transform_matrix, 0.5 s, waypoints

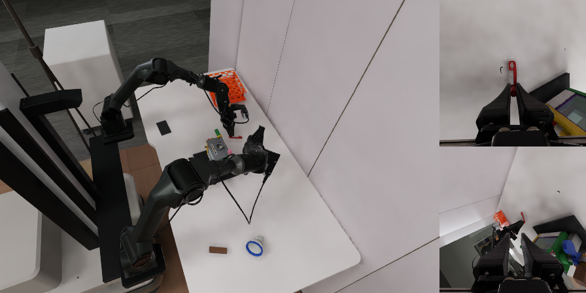R 478 -67 176, 31 75 -59, -54 -37 -75, 21. L 477 118 35, 11 -38 -92, -25 -91 35, 10. Camera 134 -627 959, 22 58 -78, 93 -36 0
right matrix: 0.781 -0.542 0.310 0.478 -0.553 -0.370 0.747 -0.067 -0.290 -0.755 -0.588 0.176; gripper: 0.021
left matrix: 0.963 -0.245 0.109 0.477 -0.188 -0.906 -0.381 0.118 0.192 0.346 -0.918 0.035; gripper: 0.010

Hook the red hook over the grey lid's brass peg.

right matrix: 0.973 -0.075 0.220 0.478 -0.220 -0.609 0.762 0.016 0.077 -0.790 -0.609 0.136
left matrix: 0.724 -0.667 0.176 0.456 -0.339 -0.566 -0.751 0.080 0.601 0.484 -0.636 0.114; gripper: 0.000
